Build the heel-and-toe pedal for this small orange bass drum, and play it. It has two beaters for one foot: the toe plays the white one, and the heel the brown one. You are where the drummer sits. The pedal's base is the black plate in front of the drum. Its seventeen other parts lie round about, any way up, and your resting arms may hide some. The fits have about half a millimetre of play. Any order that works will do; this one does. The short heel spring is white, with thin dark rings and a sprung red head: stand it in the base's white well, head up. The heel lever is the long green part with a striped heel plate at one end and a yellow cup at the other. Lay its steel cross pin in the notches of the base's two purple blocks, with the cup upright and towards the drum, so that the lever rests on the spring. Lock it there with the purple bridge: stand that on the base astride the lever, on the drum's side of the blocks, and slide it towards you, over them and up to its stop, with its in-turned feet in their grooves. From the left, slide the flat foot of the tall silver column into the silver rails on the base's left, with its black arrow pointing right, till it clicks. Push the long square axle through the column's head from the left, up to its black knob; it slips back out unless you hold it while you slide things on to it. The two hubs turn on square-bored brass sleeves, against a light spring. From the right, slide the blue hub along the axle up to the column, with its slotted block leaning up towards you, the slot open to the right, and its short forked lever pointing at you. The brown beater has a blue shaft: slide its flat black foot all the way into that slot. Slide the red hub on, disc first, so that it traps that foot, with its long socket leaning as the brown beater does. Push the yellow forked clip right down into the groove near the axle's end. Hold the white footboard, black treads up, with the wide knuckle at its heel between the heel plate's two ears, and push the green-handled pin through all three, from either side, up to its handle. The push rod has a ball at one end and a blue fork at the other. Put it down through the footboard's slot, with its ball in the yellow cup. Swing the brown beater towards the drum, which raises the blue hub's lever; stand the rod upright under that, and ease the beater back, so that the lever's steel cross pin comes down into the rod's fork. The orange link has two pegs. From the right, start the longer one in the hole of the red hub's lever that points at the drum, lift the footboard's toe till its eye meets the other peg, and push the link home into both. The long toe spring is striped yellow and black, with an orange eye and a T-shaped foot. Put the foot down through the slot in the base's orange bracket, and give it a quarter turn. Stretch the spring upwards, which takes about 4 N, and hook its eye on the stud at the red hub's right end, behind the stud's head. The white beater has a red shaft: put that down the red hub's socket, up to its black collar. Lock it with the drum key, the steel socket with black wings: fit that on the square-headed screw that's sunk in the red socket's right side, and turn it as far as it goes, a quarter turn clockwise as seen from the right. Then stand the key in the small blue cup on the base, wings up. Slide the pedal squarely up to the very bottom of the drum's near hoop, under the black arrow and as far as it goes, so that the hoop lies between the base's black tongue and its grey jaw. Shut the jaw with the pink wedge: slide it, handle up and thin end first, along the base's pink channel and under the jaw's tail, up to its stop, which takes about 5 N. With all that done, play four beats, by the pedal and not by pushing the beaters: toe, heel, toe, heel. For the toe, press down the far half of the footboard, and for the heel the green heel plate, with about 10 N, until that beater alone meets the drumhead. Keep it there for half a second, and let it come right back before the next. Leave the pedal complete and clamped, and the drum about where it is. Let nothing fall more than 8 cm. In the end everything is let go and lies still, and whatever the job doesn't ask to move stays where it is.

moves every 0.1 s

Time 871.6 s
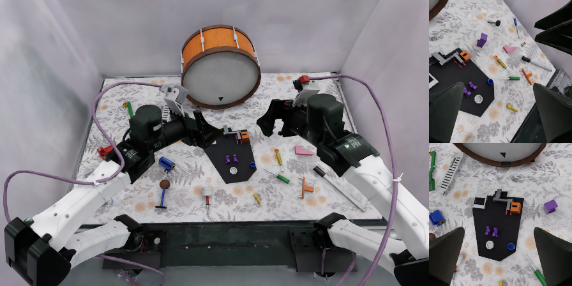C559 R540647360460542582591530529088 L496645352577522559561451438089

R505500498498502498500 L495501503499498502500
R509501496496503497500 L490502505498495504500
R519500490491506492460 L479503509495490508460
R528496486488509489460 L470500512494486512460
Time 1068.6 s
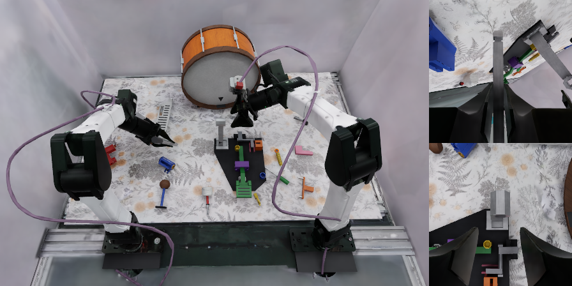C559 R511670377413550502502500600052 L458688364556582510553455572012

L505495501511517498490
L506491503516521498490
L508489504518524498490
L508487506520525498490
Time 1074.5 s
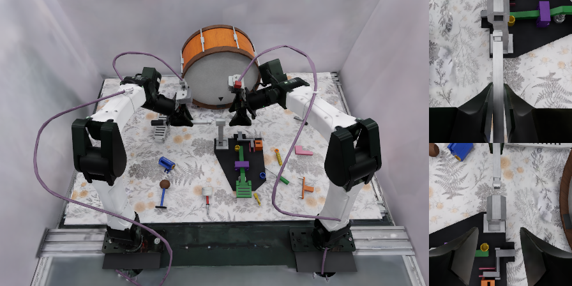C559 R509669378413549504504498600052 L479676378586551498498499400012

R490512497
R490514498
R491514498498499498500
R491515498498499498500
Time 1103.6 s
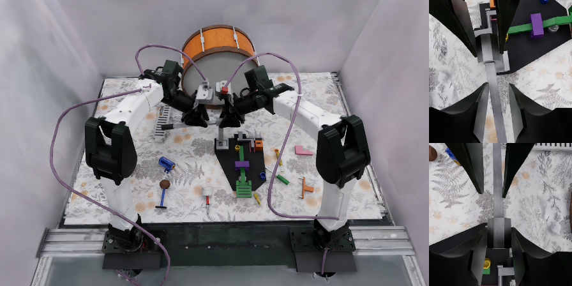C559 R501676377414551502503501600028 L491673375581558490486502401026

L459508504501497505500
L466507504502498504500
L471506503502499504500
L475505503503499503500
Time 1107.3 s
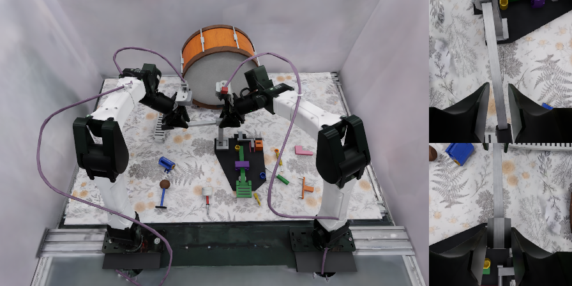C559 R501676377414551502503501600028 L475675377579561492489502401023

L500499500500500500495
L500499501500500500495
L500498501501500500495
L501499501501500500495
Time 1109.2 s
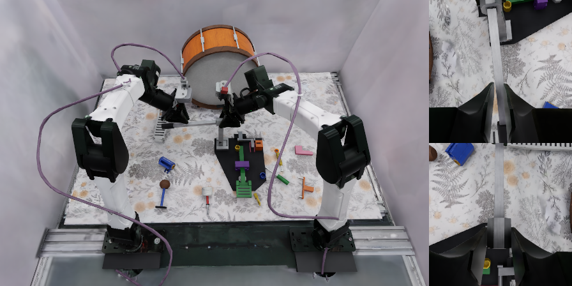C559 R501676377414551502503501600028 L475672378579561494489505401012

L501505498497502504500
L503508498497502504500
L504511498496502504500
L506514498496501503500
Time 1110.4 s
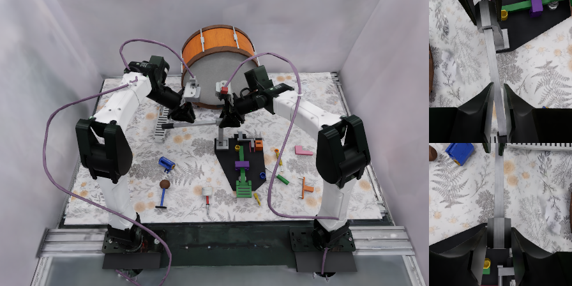C559 R501676377414551502503501600028 L481669376577563492485505401012

L509515503497499501500
L509515503497499501500
L508515503497499501500
L509515503497499501500
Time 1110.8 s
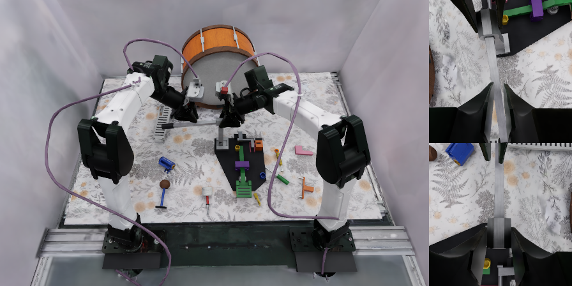C559 R501676377414551502503501600028 L484669376577563492485505401012

L509515503497499501500
L508515503497499502500
L509515503497499502500
L509515503497499502500
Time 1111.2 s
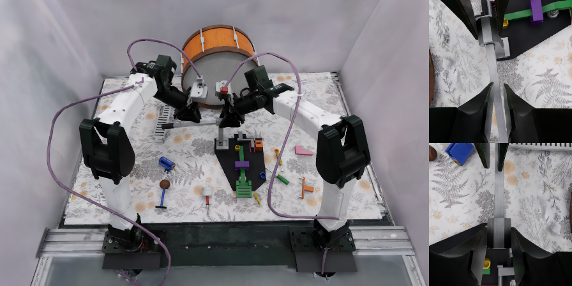C559 R501676377414551502503501600028 L486669376577563491485505401012

L508515504497499501500
L509515504
L509515505
L509515505
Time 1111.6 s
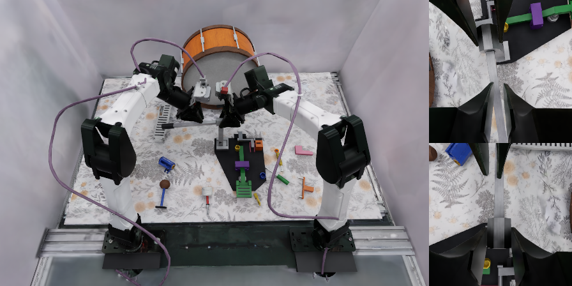C559 R501676377414551502503501600028 L489669376577563491485504401012

L510515505
L507515505
L505516506
L502515506
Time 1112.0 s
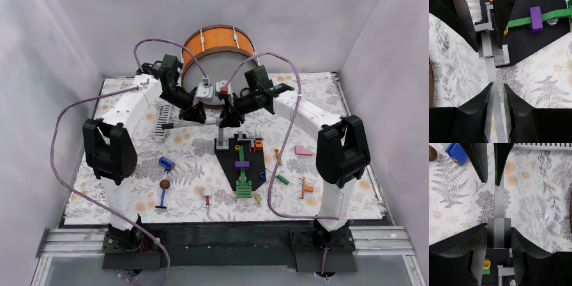C559 R501676377414551502503501600028 L490669375577563491485504401012

L501515506
L501515506
L501515506
L501514505
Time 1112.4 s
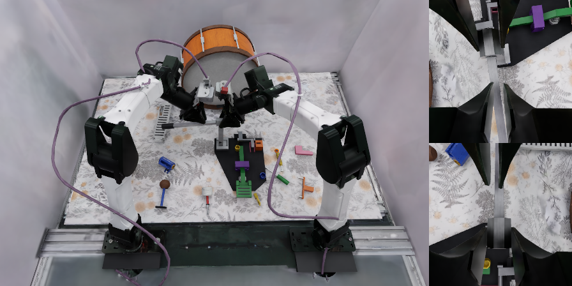C559 R501676377414551502503501600028 L490671376577563491486502401012

L501509503
L500503501
hold
L500501498
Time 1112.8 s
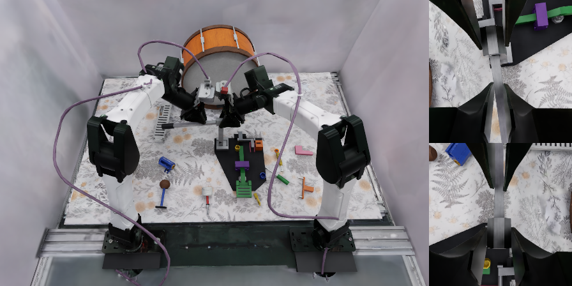C559 R501676377414551502503501600028 L491673377577564491486502401012

L500501498
L500501498
L500501497
L500501498
L500501498
L500501498
L500501498
L500501498
L500501498
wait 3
L499498499
L499498500501501501500
L499498500
L499498500
L499498500
L499498500
L499497500
L499497501
L500498501
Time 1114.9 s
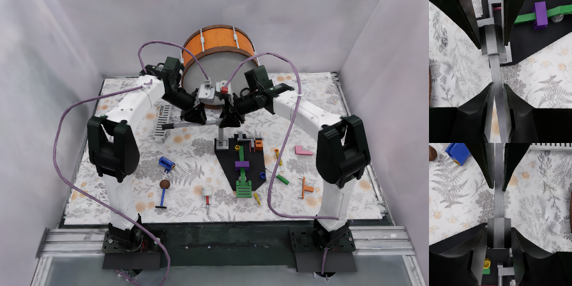C559 R501676377414551502503501600028 L490673377576564491486502401012

L500497501
L501497501
L501497502
L501498502
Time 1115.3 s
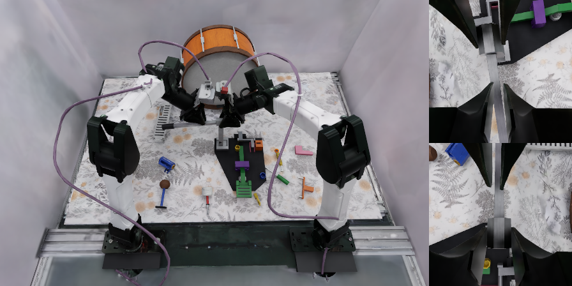C559 R501676377414551502503501600028 L490673376575565490485502401012

L501498502
L501499502
L501499502
L501499502
L501499502
L501499502
L501499502
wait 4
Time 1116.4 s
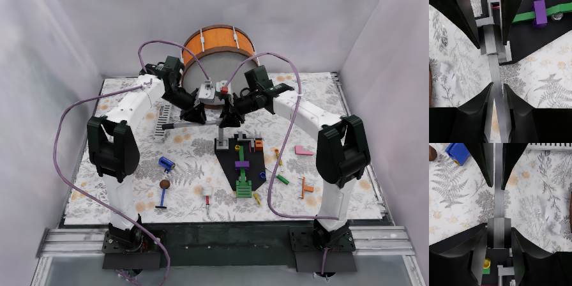C559 R501676377414551502503501600028 L490673377575565490485503401012

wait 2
L500499499500501498500
hold
L501498498
L503498497
L503498496
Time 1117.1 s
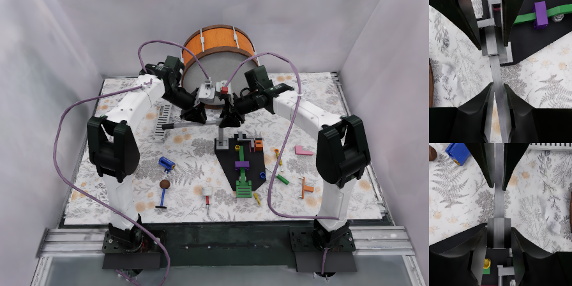C559 R501676377414551502503501600028 L491672377576564491485504401012

L503497497499502500500
L502498497
L501499496
L500504493497501500500
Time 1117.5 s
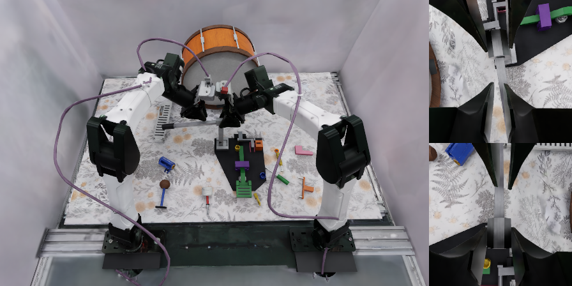C559 R501676377414551502503501600028 L491670379577564492485506401012

L500505492496501501500
L500505492496501501500
L499505492496501501500
L499505494497501500500
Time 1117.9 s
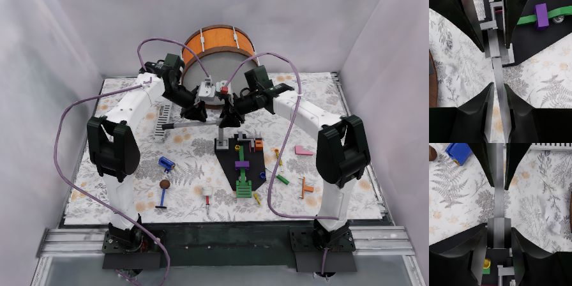C559 R501676377414551502503501600028 L491670378576564491484505401012

L499504496
L500504497
L499504498
L499504498
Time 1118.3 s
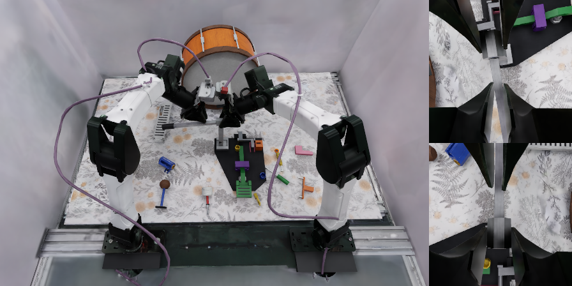C559 R501676377414551502503501600028 L491671377576564490484504401012

L499503499
hold
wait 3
L500499500500501499500
L499499499501501497500
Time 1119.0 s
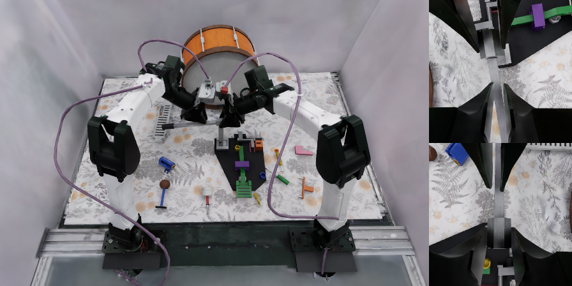C559 R501676377414551502503501600028 L491672376576564489483503401012

L500498499501501497500
L502498499
L502493502
L503492503
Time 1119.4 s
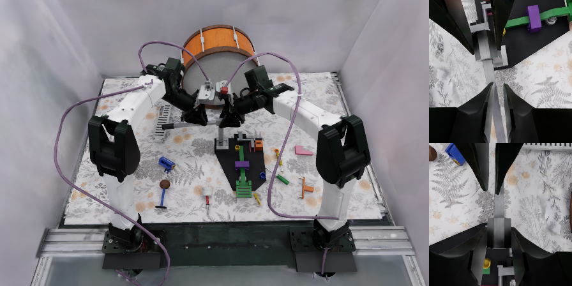C559 R501676377414551502503501600028 L492673375577562487482501402012

L503492503503501499500
L504491503
L504491503
L504490504
L505489505503501499500
L505489505
L506488505
L505489503
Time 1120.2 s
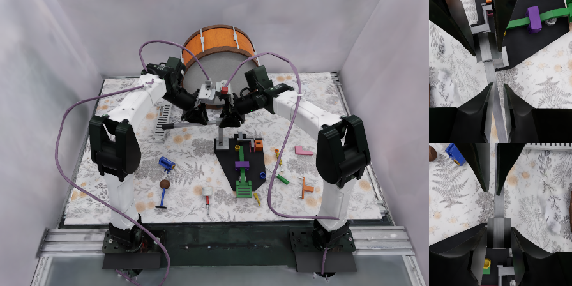C559 R501676377414551502503501600028 L492672376577562487481502402012

L506489503502501500500
L507489503
L506491503
L506493502
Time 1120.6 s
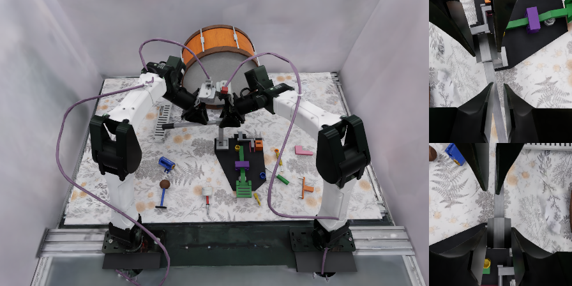C559 R501676377414551502503501600028 L492671375577562486481501402012

L506494502
L506494502
L506494502
L506494502
L506494502
L506494502
L505494502
L504495502
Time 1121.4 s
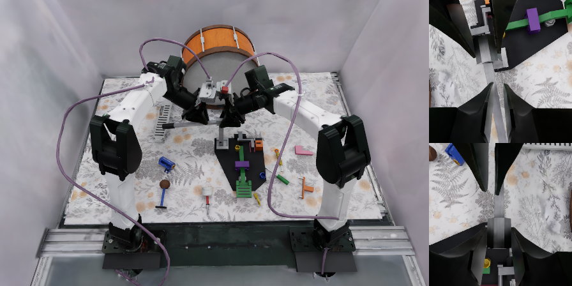C559 R501676377414551502503501600028 L493671375577562486481502402012

L503496502
L503497502
L503497502
L500498501502500498490
L497500500501501497490
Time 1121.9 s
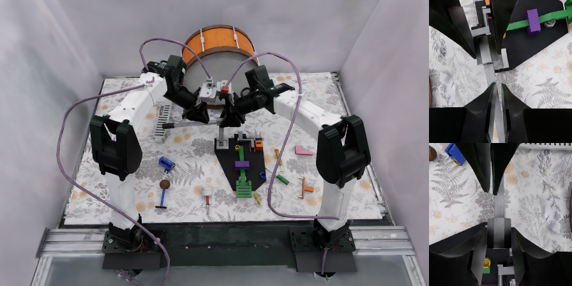C559 R501675377414551502503501600028 L493671375577562486480502402007

L497500499501501497518
L498500499501501498525
L497501498500500498520
L496501498
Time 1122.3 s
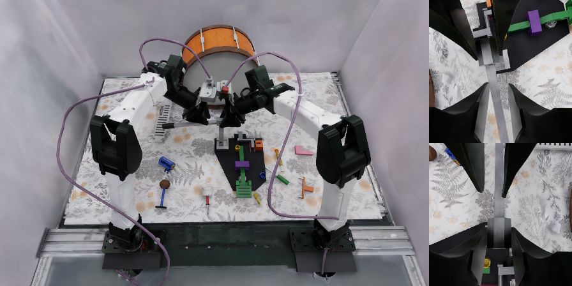C559 R501676377414551502503501600028 L493670376578562486480503402024

L496501498
L496501498
L496501498
L494501499
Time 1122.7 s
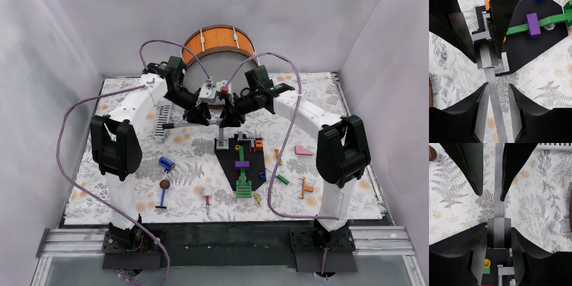C559 R501676377414551502503501600028 L494671375579560485479503402025

L494500500
L495499500
L497499500
L497499500
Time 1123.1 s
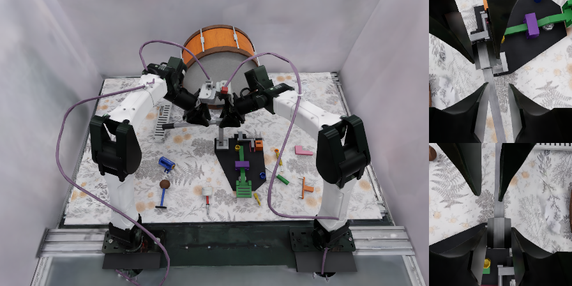C559 R501676377414551502503501600028 L494671375579560485479503402025

L497499501
L497499501
L497499501
L497500501
L497500501
L498500501
L498500501
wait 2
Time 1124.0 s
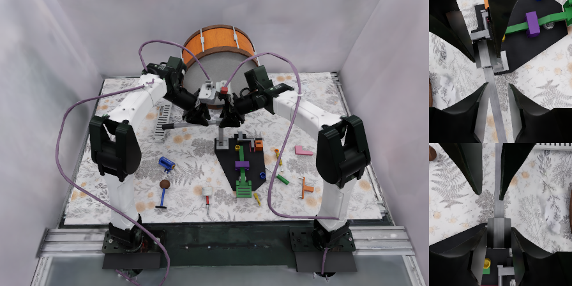C559 R501676377414551502503501600028 L493671375578560485479503402025

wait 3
L498497500
L495495501
L489491502
L485486503
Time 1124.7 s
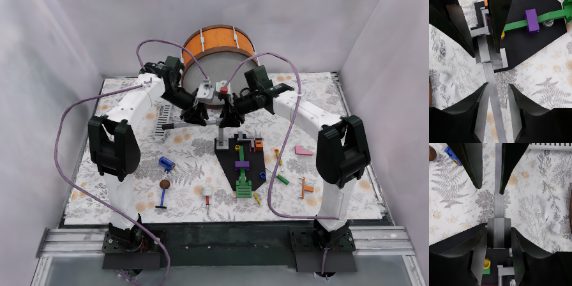C559 R501676377414551502503501600028 L492671375578561486480503402025

L481484503
L478486501499501498500
L472492497497500493500
L467498494495499488500
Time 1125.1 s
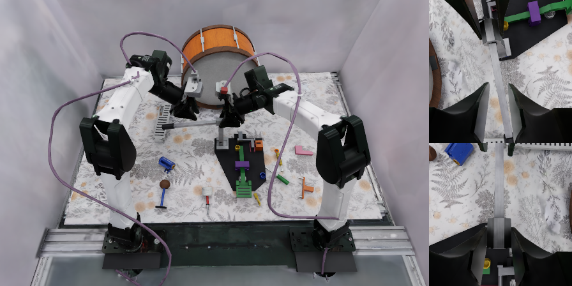C559 R501676377414551502503501600028 L482665378579560489482506402025

L465501490494497481519
L468500486495496477519
L482495487497498479513
L490493493501497479500
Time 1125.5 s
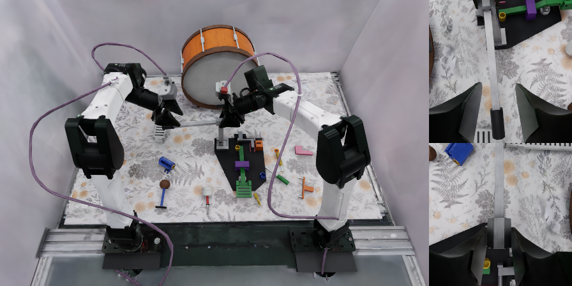C559 R501676377414551502503501600028 L469668376586550492489503401043

L495495497502497479500
L497499496500496482500
L498502503500496485500
L502503505501497488500
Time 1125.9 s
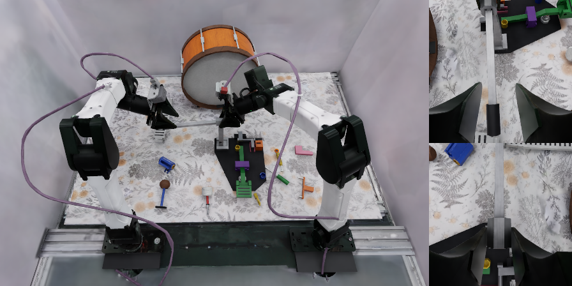C559 R501676377414551502503500600028 L466668375593538496494505400043

L505504506501498489500
L505506506500498490500
L503507507499498491500
L504506506498498492500
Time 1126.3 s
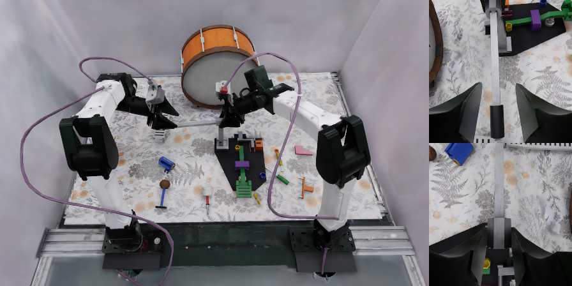C559 R501676377414551502503500600028 L466669377594534498495508400043

L504509505497498492500
L504512505496498492500
L504513504496499493500
L504511504496499493500
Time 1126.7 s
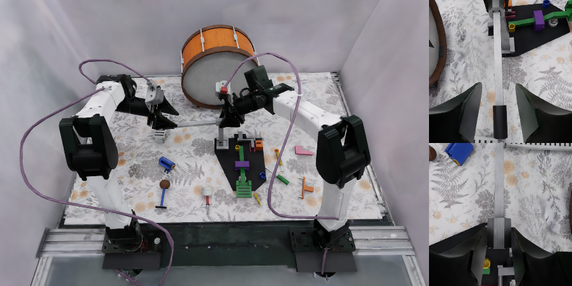C559 R501676377414551502503500600028 L466670378595532499496510401043

L504510503495499494500
L504510502495499494500
L504509502495499494500
L504509501494499494500
